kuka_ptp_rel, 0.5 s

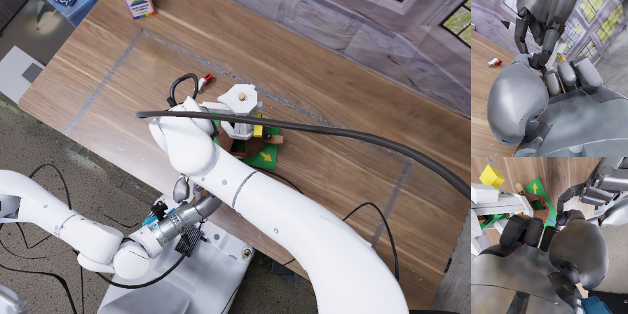R joints 49 -27 -107 -114 7 -23 56, 431 19 222, -22 -50 -84, -73 -48 48, 24, tips -35 -150 236, -34 -182 238, -13 -152 139, 9 -147 136, 26 -157 126. L joints 32 41 83 -142 156 -46 -60, 427 18 217, 90 40 19, 43 -89 -15, 25, tips -35 142 237, -35 177 238, -12 143 142, 9 141 144, 23 151 131. Camera 318 -134 956, 20 11 -97, 48 -88 0

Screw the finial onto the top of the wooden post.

R: PTP_REL {A1 -0.11, A2 -0.15, A3 0.09, A4 -0.15, A5 -0.28, A6 0.11, A7 0.07}
R: GRIP(0.0)
L: PTP_REL {A1 -0.07, A2 0.10, A3 -0.06, A4 -0.17, A5 -0.19, A6 -0.13, A7 0.13}
L: GRIP(45.2)
L: SET_thumb({thumb_x -3.4, thumb_y -8.7, thumb_z 3.0})
L: SET_index({index_x -2.2, index_y 6.9, index_z 1.8})
